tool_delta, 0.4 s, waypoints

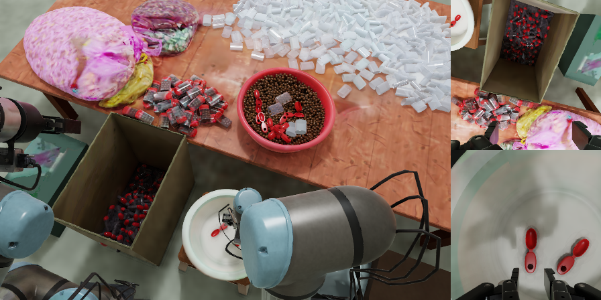R 79 1117 242, 0 100 0, -98 0 19, 34. L -358 607 350, 3 89 45, -100 1 7, 88. Camera 1014, 2 90 44, 100 -2 0

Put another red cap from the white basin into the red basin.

R502500563500500500499 L500500500500500500501
